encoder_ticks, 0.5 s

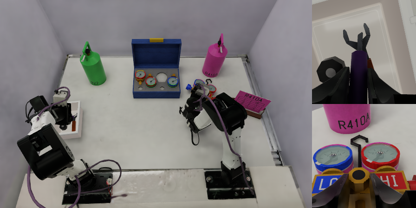R joints 27 120 39 82 60 2, 433 -243 72, 85 -53 -1, -53 -85 -5, 22. L joints 33 83 45 -22 25 36, 295 439 56, 63 -10 -77, -15 -99 1, 18. Camera -173 20 939, 52 -1 -85, -2 -100 0
2360,3417,2496,2980,2729,2069,22,2419,2992,2563,1795,2336,2456,18

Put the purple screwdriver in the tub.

2360,3428,2486,2943,2728,2076,0,2419,2992,2563,1795,2337,2456,0
